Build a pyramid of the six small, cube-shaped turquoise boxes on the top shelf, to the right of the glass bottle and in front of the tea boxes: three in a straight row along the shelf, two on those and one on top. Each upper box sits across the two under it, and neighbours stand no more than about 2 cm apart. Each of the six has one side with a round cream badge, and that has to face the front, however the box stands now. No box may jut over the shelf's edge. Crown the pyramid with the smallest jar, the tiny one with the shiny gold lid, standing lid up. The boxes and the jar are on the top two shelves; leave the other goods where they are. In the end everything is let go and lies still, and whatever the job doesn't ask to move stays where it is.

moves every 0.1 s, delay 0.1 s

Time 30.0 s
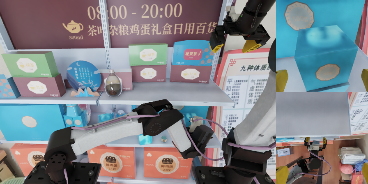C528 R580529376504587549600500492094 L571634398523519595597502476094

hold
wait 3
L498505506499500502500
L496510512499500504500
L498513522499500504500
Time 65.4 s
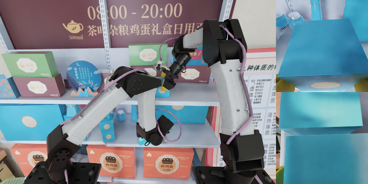C528 R529581417444583505510500600093 L508636402483543588598502518069

R523469490494501499500 L501490492
R528459489494502499500 L502481483501501501490
R533442490497510499500 L507471465501505502490
R537428491499518499500 L517462452503508502490
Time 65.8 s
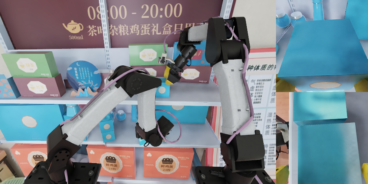C528 R535571417445583506512501599093 L506635398482544588598505517069

R542419487502534499500 L529448445505511501490
R546408484506547500500 L534439442507513501490
R547414474508555501500 L535429450507513501490
R547427473508558502500 L534424459506512502490
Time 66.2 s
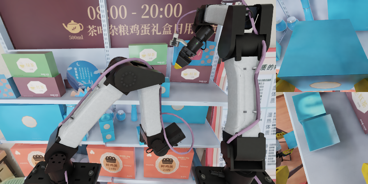C528 R547548412448582525542499591093 L515623379495543590600510501069

R547448474507558504500 L533421472505510503490
R548460477507559505500 L533420481504509504490
R549467476508559506500 L537421493503508504490
R549466474511559505500 L540422501501507505490
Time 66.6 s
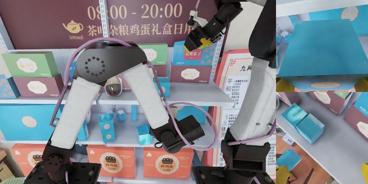C528 R558531399466578553582497556093 L527601368507540591599510488069

R548466474514556505500 L542431521499504505490
R548468474515553504500 L544440537497502505490
R542475481513544503500 L540454558495499503490
R535481487512536502500 L537469573494497502490
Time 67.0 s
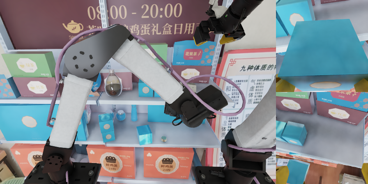C528 R568523387493572569599499511093 L543579375510540591598510485069

R525489495508525500500 L528487574493498500490
R518494500506516498500 L523494569493499498490
R514492503505510497500 L514499549496501495490
R511491505506507497500 L510499533499502492490
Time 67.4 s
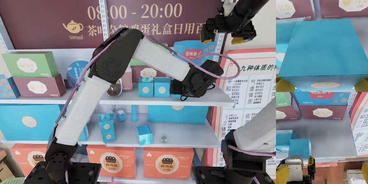C528 R573522384506570571600502490093 L550574399503544590599509493069

R509488505506506497500 L504503514500503494490
R509488505506505497500 L503506505500503495490
R508488505506505497500 L504503501500503496490
R508488505506505496500 L507496501501503496490
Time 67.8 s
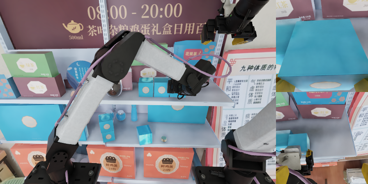C528 R574522384507570571599502489093 L549578404503546589599508493069

R507489504506504497500 L508490502502502495490
R504491502504502498500 L508489503502502494490
R502494501503501499500 L508489503502502494490
R501498501 L508489503502502494490
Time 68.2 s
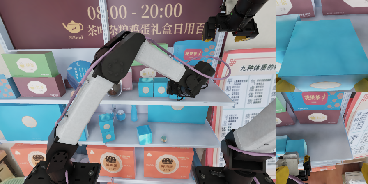C528 R575520385511566574599500485093 L548579404503547588599508492069

L508489502501502495490
L505491502501501496490
L503492501501501497490
L502492501
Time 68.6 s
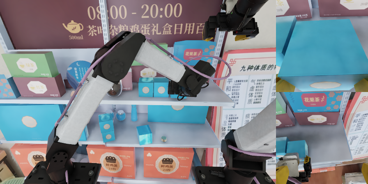C528 R576519385512565575599500485093 L550578404506546589599505491069

L501493501
L500494501
L499494500
L499494500
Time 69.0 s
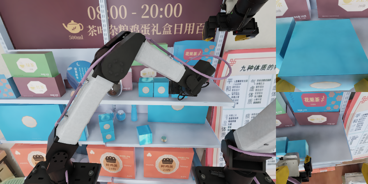C528 R576519385512565575599500485093 L551578404507546589599504490069

L499495501
L499496500
hold
hold
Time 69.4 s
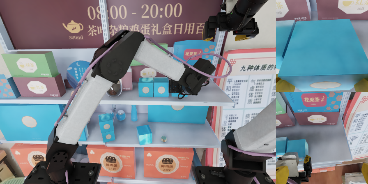C528 R576519385512565575599500485093 L551576404507545589599503490069

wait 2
L499505501
L499509502501500499490
L497515501500500500490
L495520500499500501490
L497514500
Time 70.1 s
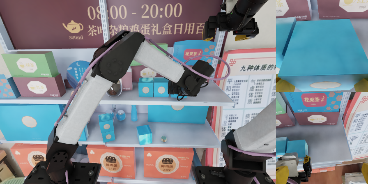C528 R576519385512565575599500485093 L550578404507545589599504490069

L500510500
L502507500
L502506500
L501507500
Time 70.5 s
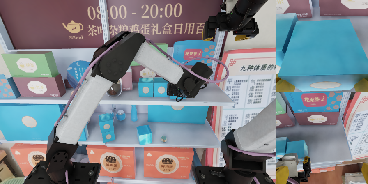C528 R576519385512565575599500485093 L549580404507545589599504491069

L501507500
L501507500
L500507500
L500507500500500501523
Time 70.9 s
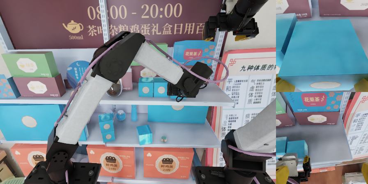C528 R576519385512566575599500485093 L549580404507545589599503490069

L500507500500500502523
L500506500500500502520
L499507499
L498507499499500503500
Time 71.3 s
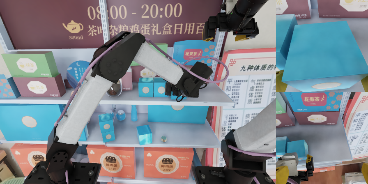C528 R576520385512566575599500485093 L550579405508544589600502490090

L498507499499500503500
L501508488501499500500
L504509477502499497500
L501514474502499498500
L501514473501500499500
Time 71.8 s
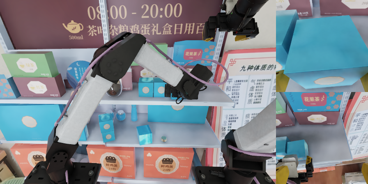C528 R576520385512566575599500485093 L549582402507544589600503491090

R490500490500499500500 L501506483
R480501479500498500500 L499499493502499497500
R469502463501496500500 L500495498502499496460
R468502452502497500500 L500495498501499497460
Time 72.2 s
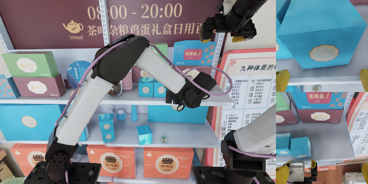C528 R571520381509566575599499489093 L549586397508544589599504489081

R471509439504496500500 L501495508501499498474
R474517432504496500500 L501496518500499498494
R483529432505494502500 L503496524
R491535438506493503500 L504497529
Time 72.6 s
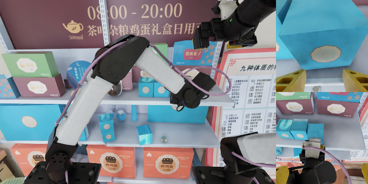C528 R556523361497561579600500504093 L549586399507544590599504491047

R499540455506493505500 L506499523
R498541469505491506500 L508500516499502498500
R495539485506493508500 L508500509
R484536492507490510500 L508499505
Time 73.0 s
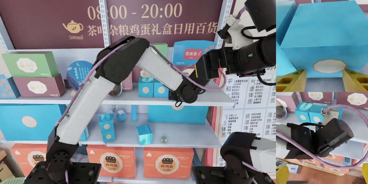C528 R552537344478556580597505524093 L548585405505543590600503493046

R466535497508488513500 L507500504
R471517501508495512500 L507499503
R462515501509497515500 L506499504
R458519501510507516500 L506499503
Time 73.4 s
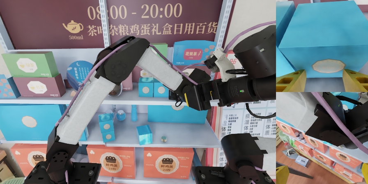C528 R539552338452552571586510550093 L549585406506543590600503492046

R447536499511510514500 L505500503
R440539493511508513500 L503500502
R439537491510509514500 L502500501
R447531496509510514500 L499496487
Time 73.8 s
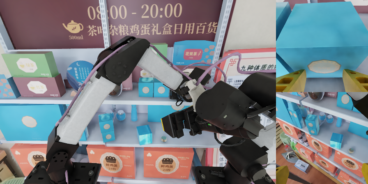C528 R523569335452546575586504552093 L550585406508544590600501491046

R452528498508510514500 L498491474
R458523504507510514500 L489483463499500501500
R461521507507510514500 L480473455498501502500
R460518511507510514500 L457455463495503503500
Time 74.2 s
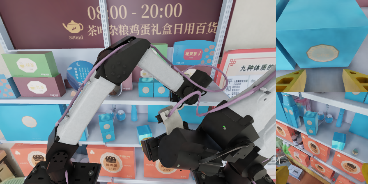C528 R511586335459541582589496546093 L549587401508546588599503489046

R458516512507509514500 L437443476492503502500
R457518515507508513500 L419444484489505503540
R455519517507507512500 L412452487488506505540
R453522521508506512500 L410466483487509508529
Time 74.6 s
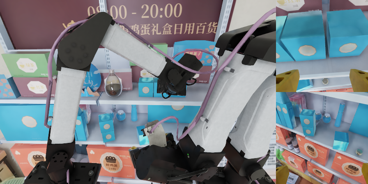C528 R502599339465537586592494539093 L532570394512552585599502485075

R453525525509506511500 L413475478486511510509
R454531532510506509500 L414480476485512509505
R454535537510505508500 L414481475486513508500
R455539545510504506500 L416483473487513507500
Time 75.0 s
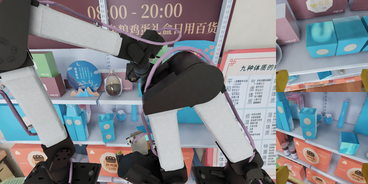C528 R489613347470530591594493533093 L504556393514560579598503480093

R457541549510502503500 L419486469488514507500
R455538554509500501500 L427485468490513505500
R454535556508499500500 L433484467492512503500
R452528559506497498500 L449488469494511501500
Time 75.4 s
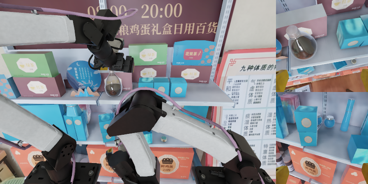C528 R476629365475521594596493527093 L475546390517565574597503476093

R452526561505496497500 L463488471496510500500
R455520561503496496500 L483490478499509498500
R457518559502496496500 L494491484500506497500
R468515549501496496500 L501494488501505497500
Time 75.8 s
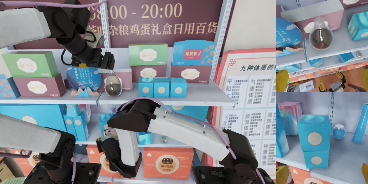C528 R460632387475513596597497526093 L461542385518567572596502473093

R475513541500496497500 L503496491500504498500
R486512525500497498500 L502496492501503498500
R491510515500498499500 L501495493
R496512505 L500495493
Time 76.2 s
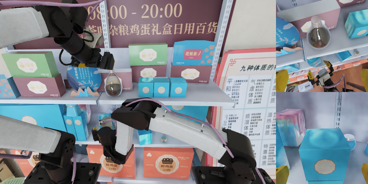C528 R451630401474510596596500527093 L461542384521567571596501471093

R499514501 L500495493
R502515500 L501496494
R503515500 L501498496
R503515500
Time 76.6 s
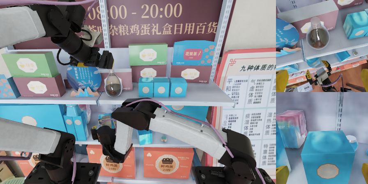C528 R450630401473509596596500527093 L461540383523566572595500470093

R503514500
R503512500
R502507501
R500500502
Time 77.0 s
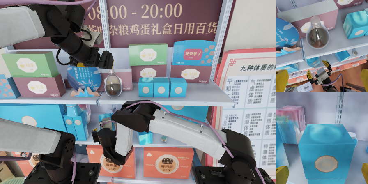C528 R451634401473511596596498528093 L461540382523566572595500470093

R499497502
hold
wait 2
R501505507499500499500
R502511513498500497500
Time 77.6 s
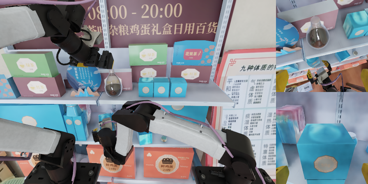C528 R451634402473511596596498528093 L461540382523566572595500470093

R498515524498499497500
R496519531498499496500
R492512527499499498500
R490503520500499500500
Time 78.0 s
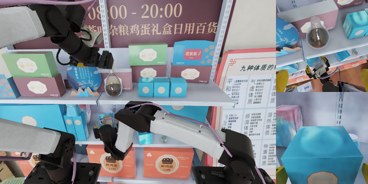C528 R450635410474511596596498527093 L461540382523566572595500470093

R491500507
R494501501
R498506497
R499506496
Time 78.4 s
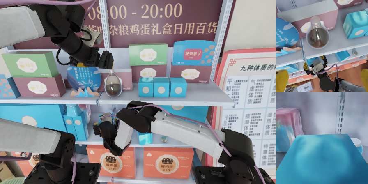C528 R448634415473510596596499527093 L461540382523566572595500470093

R499506496
R499506496
R499505496499499499460
R500504498499499499460
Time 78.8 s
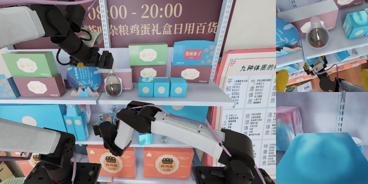C528 R448635414473510596596499527084 L461540382523566572595500470093

R500502499500500500460
R500502499500500500460
R500502499500500500460
R501502499500500500460
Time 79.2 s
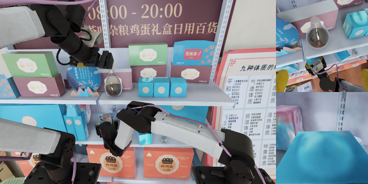C528 R448636414473510596596498528069 L461540382523566572595500470093

hold
hold
hold
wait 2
R500486494501501502490
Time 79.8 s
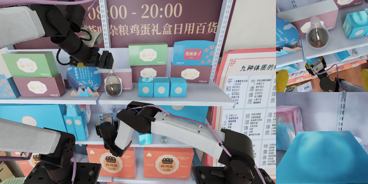C528 R448636414473510596596499528069 L461540382523566572595500470093

R500470489502502505490
R505459470503504506490
R507449456503507508490
R515436445503510509490
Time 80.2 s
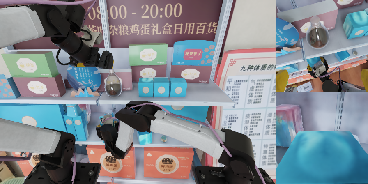C528 R451635408473512596596497528069 L461540382523566572595500470093

R521424441504513511490
R531408450505515512490
R536397462507517514490
R542393475507517514490
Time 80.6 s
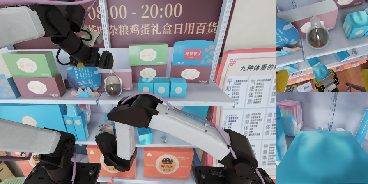C528 R459626385478516596597489524069 L461540382523566572595500470093

R547395484507517512490
R553400494506516509490
R555403500505515506490
R557408507504513504490
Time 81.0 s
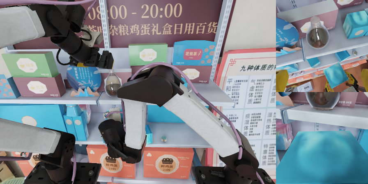C528 R473600378489511599599491512069 L461540382523566572595500470093

R558412512504511502490
R561419519503510501490
R562426521502508499490
R561433525502506499490
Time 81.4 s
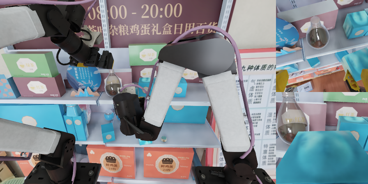C528 R491575382499508600600493502069 L461540382523566572595500470093

R560439528501503499490
R560448535500502500490
R560454540499501501490
R558466546498499502490
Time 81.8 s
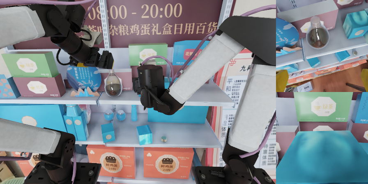C528 R512557393508507599599493492069 L461540382523566572595500470093

R555474549497497503490
R545481549498496505490
R537482547500495507490
R521486535504494507490
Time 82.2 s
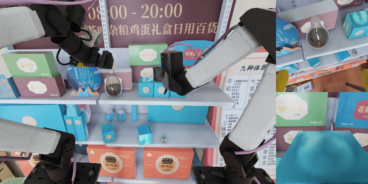C528 R535555409515515598599491487069 L461540382523566572595500470093

R511492525505494507490
R501494511506495506490
R496488505508496506490
R495487501506497504490
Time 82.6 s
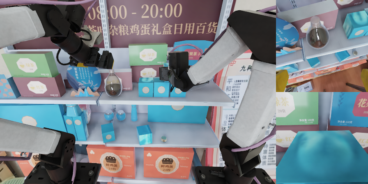C528 R540560417512518598599493489069 L461540382523566572595500470093

R498487499506498504490
R499486498505499503490
R500486498505499503490
R500486498505499503490
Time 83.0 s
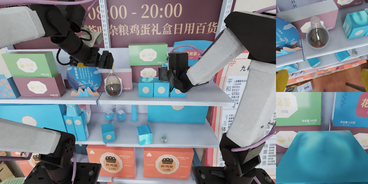C528 R539560417511517598599494490069 L461540382523566572595500470093

R501486499505499503490
R501486498505500503490
R500486499504500503490
R501487499504500503490
R501487499504500502490
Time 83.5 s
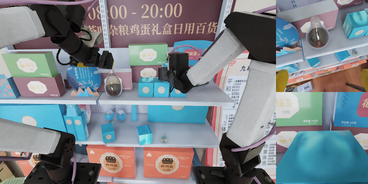C528 R539560417509516598599495491069 L461540382523566572595500470093

R501489499504501502490
R501492500503501501490
R501496500
hold
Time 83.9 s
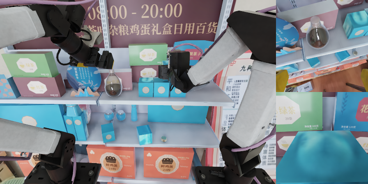C528 R539557417509513599600497492069 L461540382523566572595500470093

hold
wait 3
R501503501501500501490 L506507506500497499500
R500506501502500502490 L512514512501494498500
R500512501500500501490 L523528516501490497500
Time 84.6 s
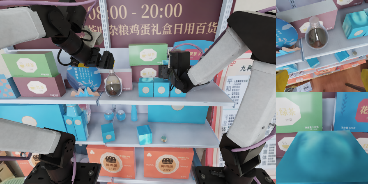C528 R539556417509512599600497492069 L463542383524566571595499469093

R500518501 L527536519502485496500
R500520502497500499490 L533546518503482495500
R500519502496500499490 L534553518504478495500
R499514502497500499490 L534559514506477496500
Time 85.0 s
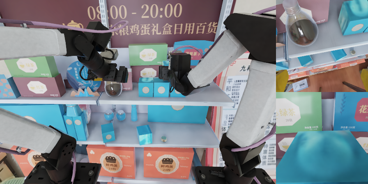C528 R539557416509510599600498492069 L475559385519569569597498475093

R499512502 L533561512507477496500
R499512502497500499490 L530561510509477496500
R499512502497500499490 L529560509510477495500
R500512502497500499490 L530559509512478495500
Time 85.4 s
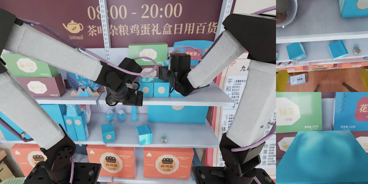C528 R539558416509511599600499492069 L487585384506571570599502489093

R500508501 L531559509513479494500
R500504501499500500526 L528561509513481495500
R500501500499500500526 L526562509513482495500
R497496490499500500522 L528560514514484495500
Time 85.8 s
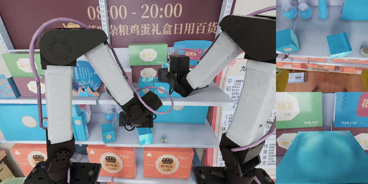C528 R539560417509512599600498492082 L496611382494568573600506503093

R495493479 L528560516514486496500
R497492463496501498500 L524557523512489497500
R498493451495500498500 L520554528511490498500
R509504442489499495500 L512540534508493499500
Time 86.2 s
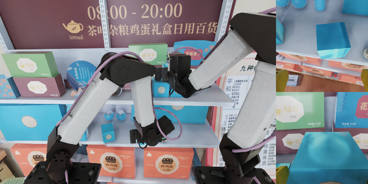C528 R537557410507511599600499493093 L505635385488563577599503513093

R518518438483498493500 L505529536506495500500
R530536439474495491500 L495513530504496502500
R536551440467491491500 L492506522502497504500
R533562439461488491500 L493503511501499505500
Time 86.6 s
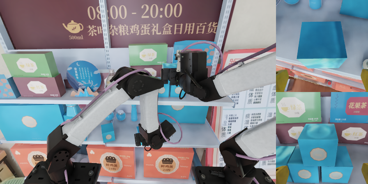C528 R542554392504518598600498497093 L509644394487559579598497518093

R526569435458485492500 L494504505500499505500
R513566432458483494500 L492505503500499506500
R508560430460482495500 L491506502499499506500
R503550438465484497500 L490505502499499506500
